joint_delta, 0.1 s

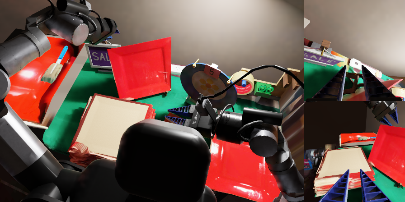R joints -32 -53 2 -132 -109 57 -117, 311 -2 203, 14 98 -17, 99 -14 0, 25. L joints 30 141 43 -85 125 36 34, 587 275 249, 76 -15 -64, 31 -77 56, 36. Camera -76 -40 843, 55 13 -83, 24 -97 0

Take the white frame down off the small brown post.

R500500500500500500500499 L472524457510489522396501
